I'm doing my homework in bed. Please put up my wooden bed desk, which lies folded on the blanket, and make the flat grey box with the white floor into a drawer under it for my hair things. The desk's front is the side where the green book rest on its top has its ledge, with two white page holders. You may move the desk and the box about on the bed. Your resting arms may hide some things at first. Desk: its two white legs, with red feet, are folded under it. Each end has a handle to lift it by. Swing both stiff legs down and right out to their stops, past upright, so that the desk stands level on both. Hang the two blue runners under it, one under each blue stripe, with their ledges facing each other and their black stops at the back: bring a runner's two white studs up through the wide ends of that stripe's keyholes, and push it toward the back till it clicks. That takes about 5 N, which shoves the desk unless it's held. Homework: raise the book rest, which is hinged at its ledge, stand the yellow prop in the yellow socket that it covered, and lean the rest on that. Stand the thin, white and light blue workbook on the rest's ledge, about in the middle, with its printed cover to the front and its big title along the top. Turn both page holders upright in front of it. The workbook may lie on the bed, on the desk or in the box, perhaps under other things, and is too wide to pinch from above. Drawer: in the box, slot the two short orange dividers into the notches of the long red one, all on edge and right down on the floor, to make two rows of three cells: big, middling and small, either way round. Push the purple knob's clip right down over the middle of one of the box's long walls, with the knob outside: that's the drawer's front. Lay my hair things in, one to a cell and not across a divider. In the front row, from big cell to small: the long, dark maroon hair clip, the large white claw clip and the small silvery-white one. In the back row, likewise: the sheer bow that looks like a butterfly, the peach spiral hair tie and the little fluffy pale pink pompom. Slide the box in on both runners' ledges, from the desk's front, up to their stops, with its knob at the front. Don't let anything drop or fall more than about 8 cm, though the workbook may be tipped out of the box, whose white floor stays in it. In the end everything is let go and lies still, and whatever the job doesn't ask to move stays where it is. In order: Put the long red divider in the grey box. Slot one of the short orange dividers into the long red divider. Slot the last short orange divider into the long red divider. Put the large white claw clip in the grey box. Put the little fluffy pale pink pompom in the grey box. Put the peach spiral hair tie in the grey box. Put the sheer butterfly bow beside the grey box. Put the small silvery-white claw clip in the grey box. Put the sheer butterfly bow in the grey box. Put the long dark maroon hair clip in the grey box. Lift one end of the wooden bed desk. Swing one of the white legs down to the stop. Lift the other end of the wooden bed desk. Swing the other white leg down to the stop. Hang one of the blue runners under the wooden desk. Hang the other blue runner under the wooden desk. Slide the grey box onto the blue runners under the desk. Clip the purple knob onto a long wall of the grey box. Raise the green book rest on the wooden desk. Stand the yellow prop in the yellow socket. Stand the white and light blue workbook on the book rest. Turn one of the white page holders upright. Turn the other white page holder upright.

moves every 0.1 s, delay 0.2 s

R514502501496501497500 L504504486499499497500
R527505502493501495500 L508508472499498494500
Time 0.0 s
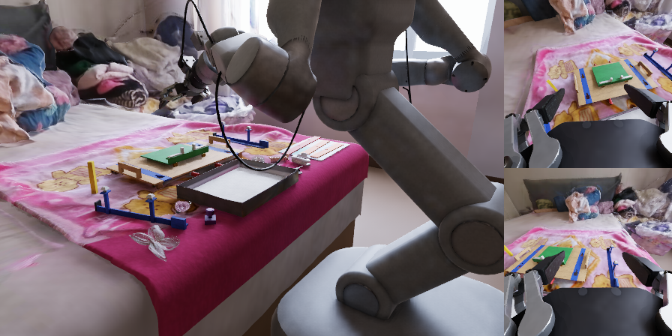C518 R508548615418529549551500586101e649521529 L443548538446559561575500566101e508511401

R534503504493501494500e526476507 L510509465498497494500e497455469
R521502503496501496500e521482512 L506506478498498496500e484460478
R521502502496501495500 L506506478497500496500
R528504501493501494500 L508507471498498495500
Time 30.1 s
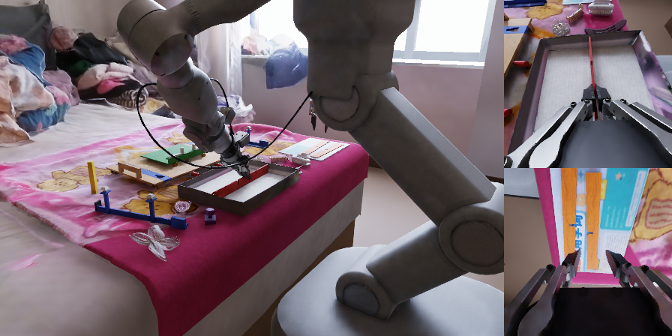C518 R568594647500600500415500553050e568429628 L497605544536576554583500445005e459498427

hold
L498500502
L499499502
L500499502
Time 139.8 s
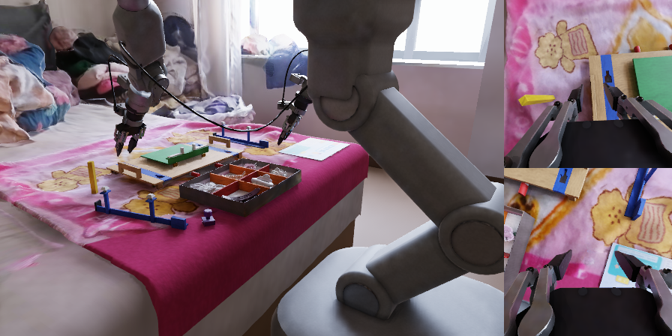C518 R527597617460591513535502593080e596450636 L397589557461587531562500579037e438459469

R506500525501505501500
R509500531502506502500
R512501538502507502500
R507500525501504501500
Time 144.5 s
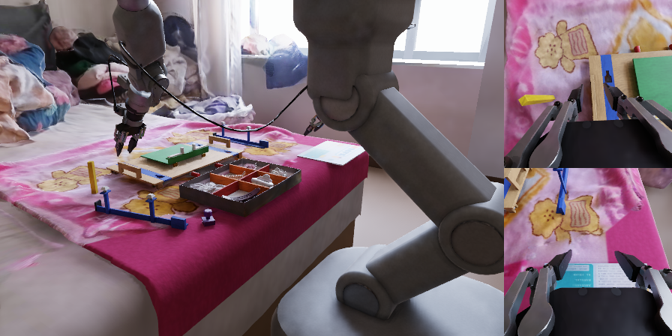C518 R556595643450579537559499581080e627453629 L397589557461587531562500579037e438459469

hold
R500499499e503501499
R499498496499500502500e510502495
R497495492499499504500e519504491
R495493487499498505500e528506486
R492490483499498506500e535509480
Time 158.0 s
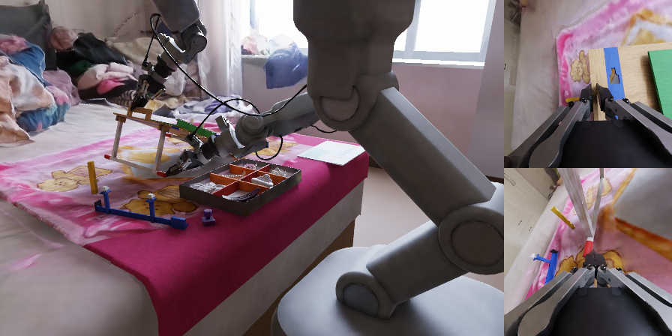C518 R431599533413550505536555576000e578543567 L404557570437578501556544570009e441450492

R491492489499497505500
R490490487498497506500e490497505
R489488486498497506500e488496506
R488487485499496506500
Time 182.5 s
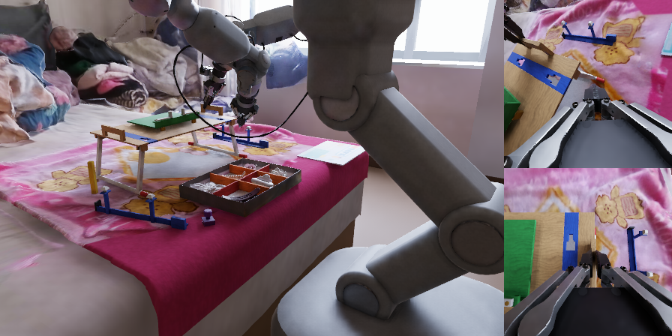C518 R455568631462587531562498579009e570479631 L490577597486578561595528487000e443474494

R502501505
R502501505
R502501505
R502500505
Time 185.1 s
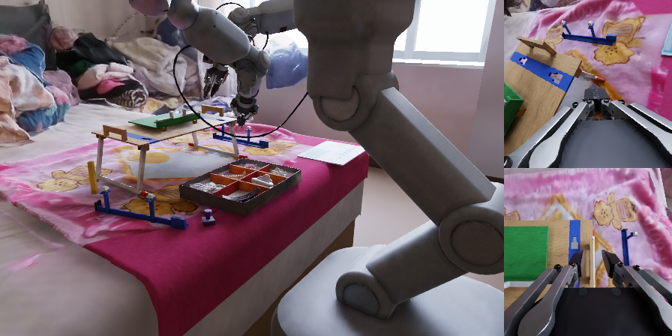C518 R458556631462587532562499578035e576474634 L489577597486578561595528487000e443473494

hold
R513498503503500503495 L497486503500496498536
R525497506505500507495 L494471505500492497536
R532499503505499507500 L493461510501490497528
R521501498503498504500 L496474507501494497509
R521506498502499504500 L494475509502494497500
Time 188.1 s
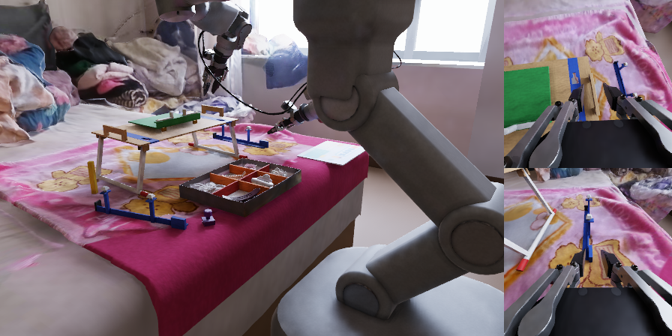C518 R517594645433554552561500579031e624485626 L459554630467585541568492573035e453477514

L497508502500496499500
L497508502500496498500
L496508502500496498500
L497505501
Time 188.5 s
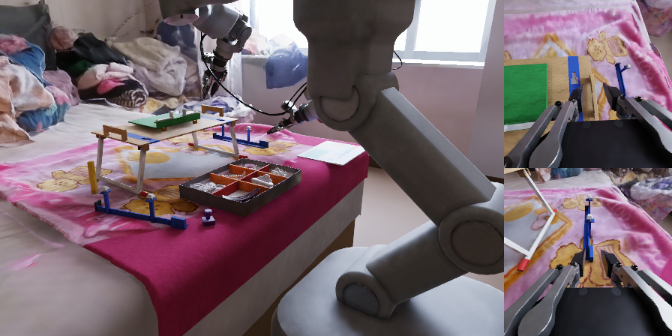C518 R517594644433554551561500579031e625486625 L458557631466586539564490576035e455479515

L499502500
hold
hold
hold
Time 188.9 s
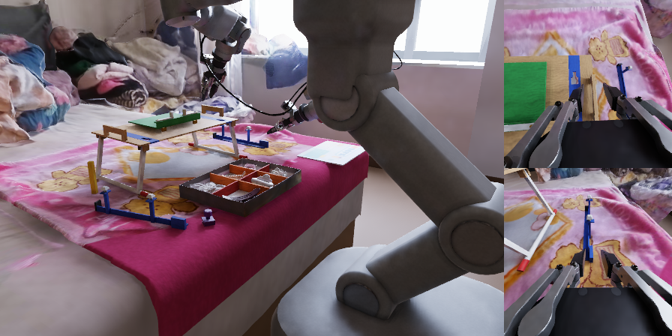C518 R517594645433554551561500579031e625486625 L457558631466586538562490578035e455480516

R495510503501499501500
R491519505
R491521506
R493516507
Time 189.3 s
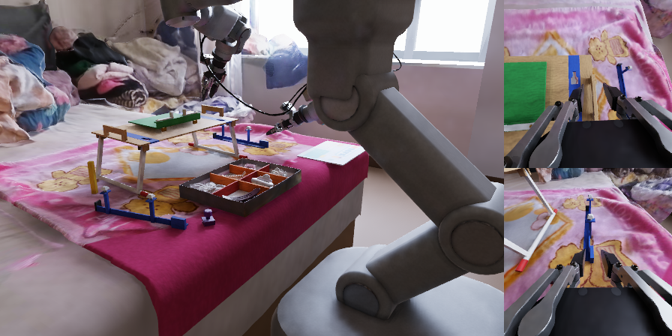C518 R515598645432553551560500580031e623488625 L457558631466586538562490578035e455480516

R494512506
R496510505e500511495
R497508503e503510494
R498507503
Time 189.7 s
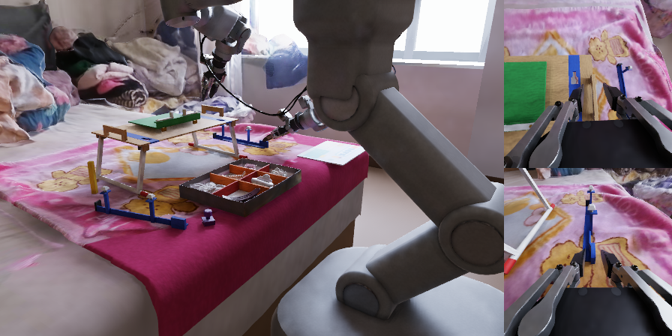C518 R512603647432553551560500580031e619493624 L457558631466586538562490578035e455480516

R496507502
R496507502
R497507502
R498505502
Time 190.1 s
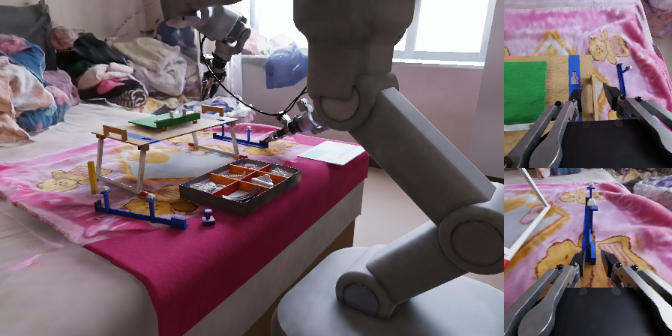C518 R511606648432553551560500580031e619496623 L457558631466586538562490578035e455480516

R499502501500500500469
R500500501500500500469e504502497
R500500500500500500480e505502497
R500500501500500501492
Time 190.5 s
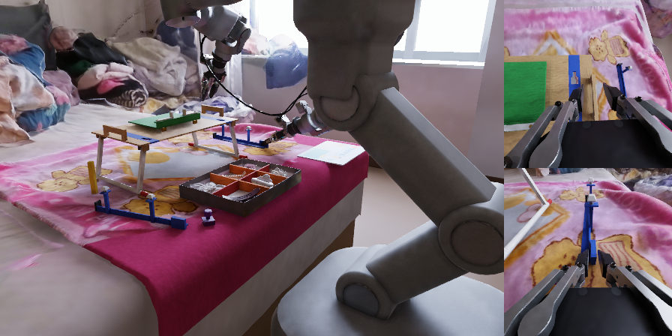C518 R511607648432553551560499580009e618497623 L457558631466586538562490578035e455480516

R500500500500500500492
R500500500500500500492
hold
hold
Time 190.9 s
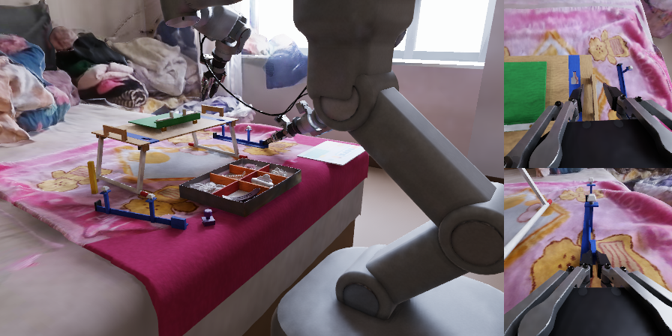C518 R511607648432553551560499580009e619498622 L457558631466586538562490578035e455480516

hold
hold
R504477496
R508455492500499500492
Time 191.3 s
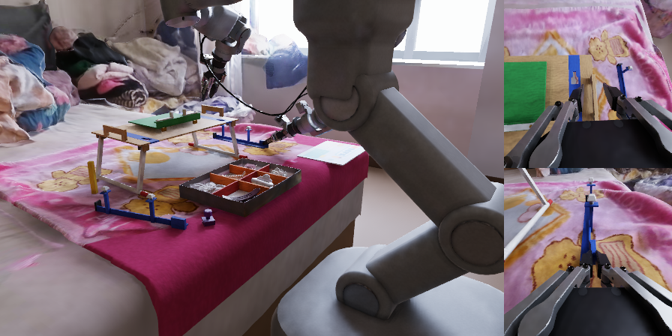C518 R511607648432553551560500580009e621495622 L457558631466586538562490578035e455480516

R512447482499497501492
R515450471499495501492
R521455465499495500492
R522457463499495501492e532464491
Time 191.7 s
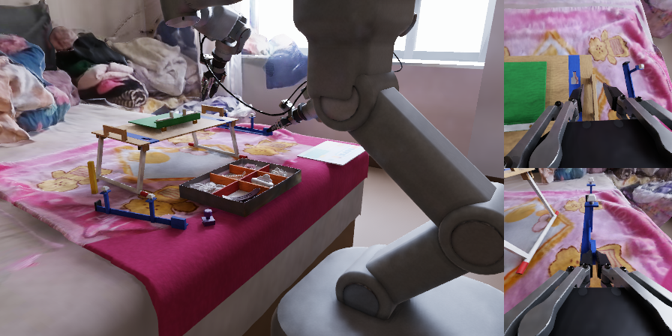C518 R517589643430553549557499582009e630484623 L457558631466586538562490578035e455480516

R522460461499494501492e529465489
R524463460499495500492
R524466457499495500492
R524469453498494500492
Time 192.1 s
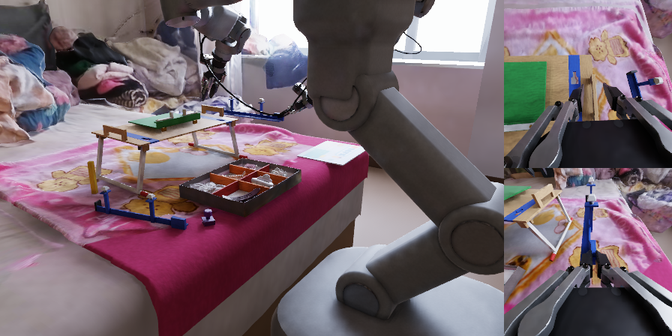C518 R527572629427552544551499586009e642469620 L457558631466586538562490578035e455480516

R521478458498495500492
R517484464499496500492
R516488467499496499492
R512493478
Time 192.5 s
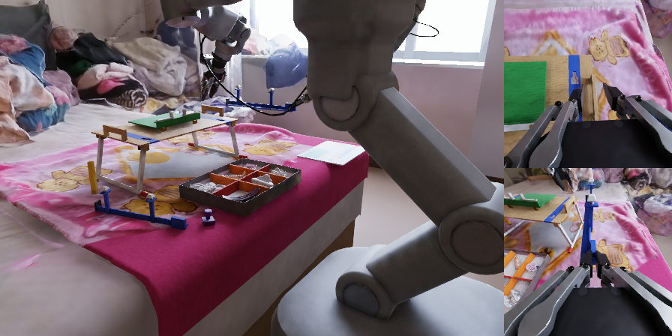C518 R535561613423552538544499590009e647457617 L457558631466586538562490578035e455480516

R511496477499497500492
R512496470500495500492
R516498465499496499492
R511499477
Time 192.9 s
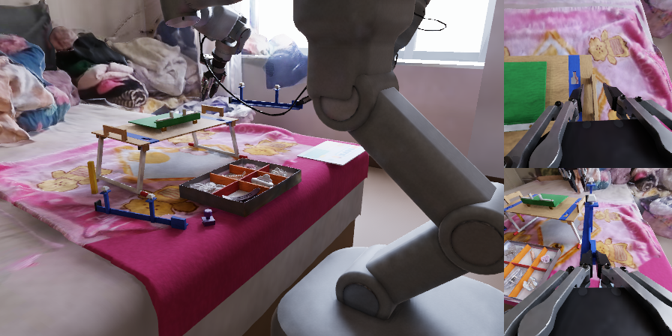C518 R540559603421552533538499592009e648454616 L457558631466586538562490578035e455480516

R509506476498497500492
R508511471500494500492
R511516466499494499492
R508511478499496499492
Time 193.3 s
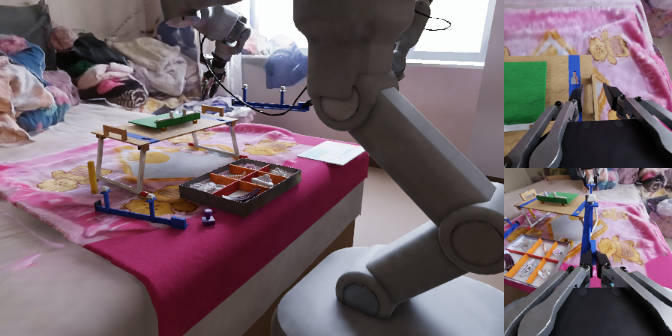C518 R544560591419552528533499595009e648455616 L457558631466586538562490578035e455480516

R503518484499496499492
R498527484500495500492
R498533481500494500492
R501522489500496499492
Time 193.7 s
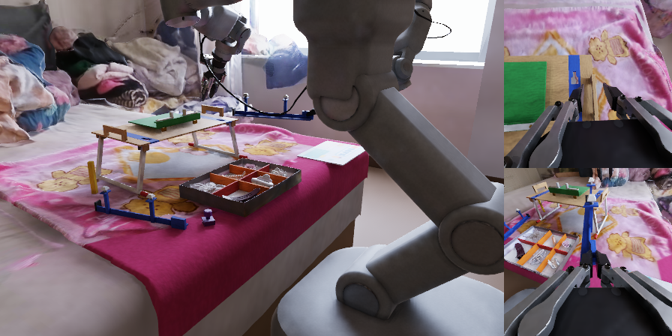C518 R544567583418552522526500597009e646463617 L457558631466586538562490578035e455480516

R498524496500497499492
R492531498500496500492
R489535500501496500492e496529496
R493523503e500518495
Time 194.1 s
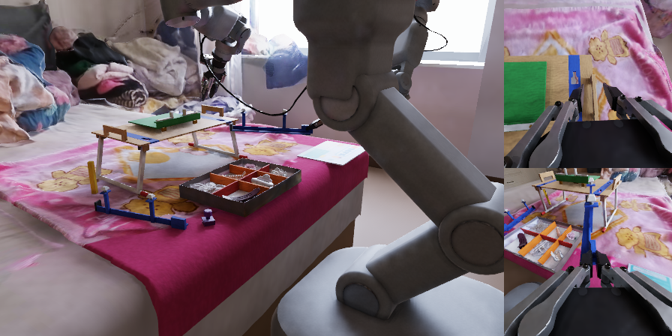C518 R543578579417553516520501598009e643473618 L457558631466586538562490578035e455480516

R489521505
R481524506
R475525508
R485515507
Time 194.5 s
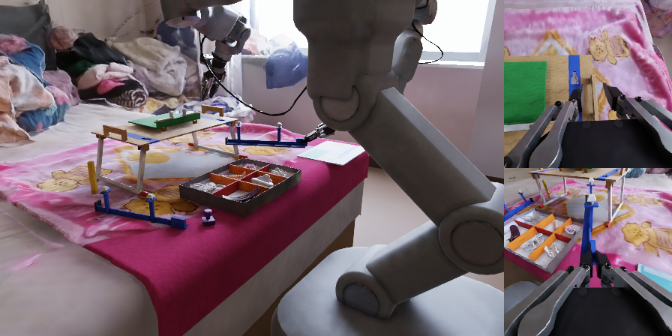C518 R538588580417553515518500598009e641482617 L457558631466586538562490578035e455480516

R481505507501505500492
R471502509500509500492
R461497506499510502492
R474497506500507501492
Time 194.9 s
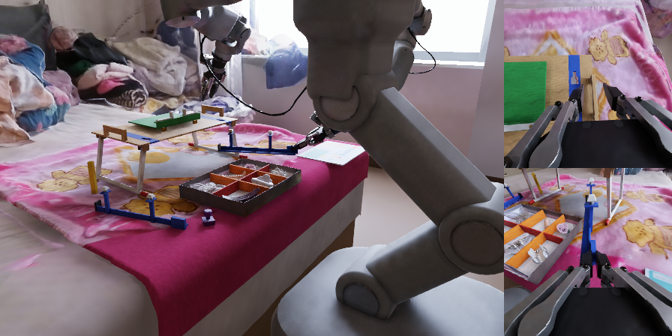C518 R529593583418553521525500597009e637491616 L457558631466586538562490578035e455480516

R474497504500506501492e494519493
R469499508500509500492e490526490
R463497508499510501492
R476498505500507500492
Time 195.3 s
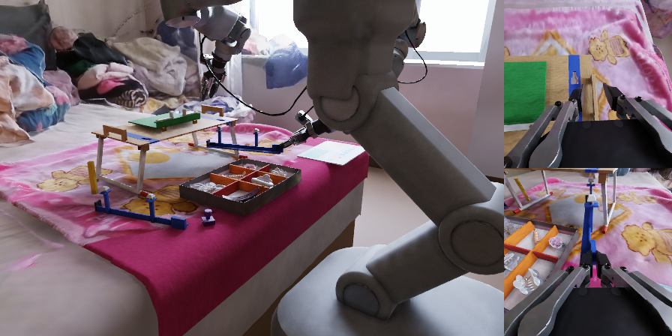C518 R517593586421553531536499593009e632501614 L457558631466586538562490578035e455480516

R475498507500507500492
R469500508500509500492
R463496509500509502492
R475498506500506501492
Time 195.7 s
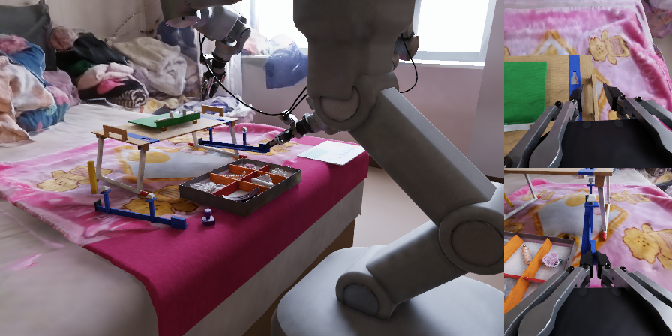C518 R505593589426553540547500588009e626510610 L457558631466586538562490578035e455480516

R481499506501505500492
R482500505500506500492e488517488
R481498505500505500492e489516488
R486500505500504500492
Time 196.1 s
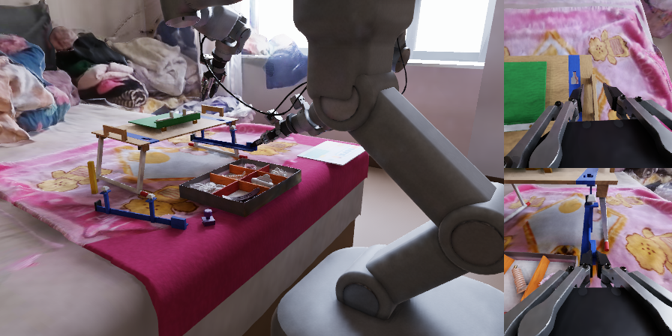C518 R496592591429552547555500584009e619518606 L457558631466586538562490578035e455480516

R489501504500504500492
R491501503500503500492
R491499502
R493499503500502500492
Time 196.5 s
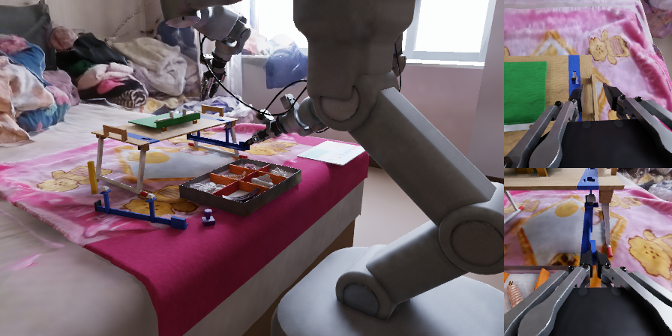C518 R491592592431553550559500581009e615523603 L457558631466586538562490578035e455480516

R493499502500503500492
R492500502
R494500502
R497499502
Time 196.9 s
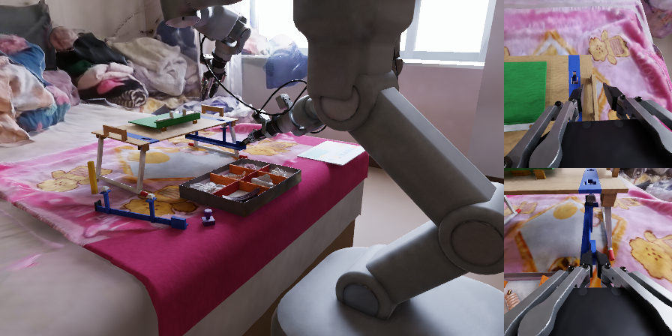C518 R488592593433553552561500579009e612525602 L457558631466586538562490578035e455480516

hold
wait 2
L500509504
L499515506
L500517506
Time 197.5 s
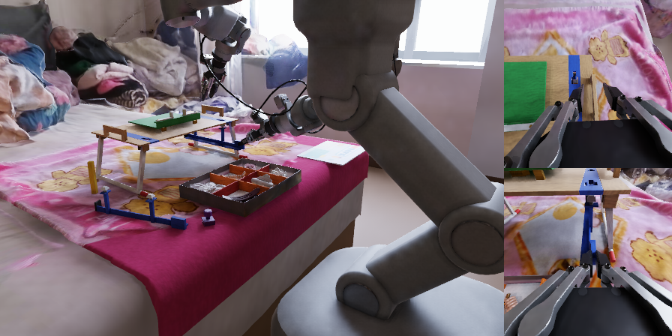C518 R488592593433553552561500579009e612525602 L456559632466586538562489578035e456481516

L501514505
L501509503
L501508502
L501507503
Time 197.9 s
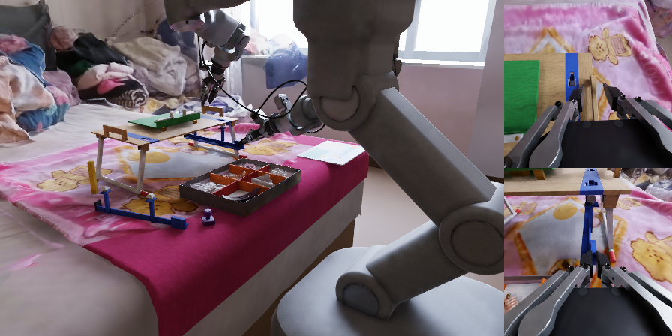C518 R488592593433553552561500579009e611525602 L456564633466586538561490578035e457483518

L502508502
L502508502e504510500
L501508503e504510500
L502506502
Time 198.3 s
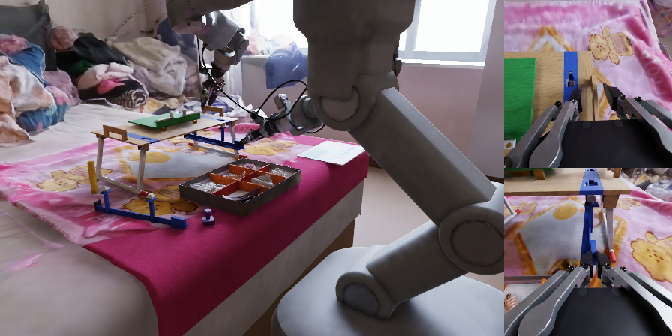C518 R488592593433553552561500579009e611525602 L455567634466586538562490578035e458484518

L502502502500501500465
L503500502500501500465
L503500501500501500477
L502500501500501500490
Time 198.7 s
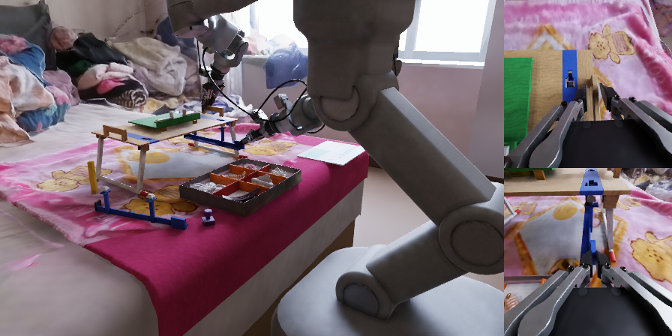C518 R488592593433553552561500579009e611525602 L455568634467586538562490578010e459486518

L502500501500500500490
L502500501500500500490
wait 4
R500498499500501500492
R499495499
R499494499
R500493500
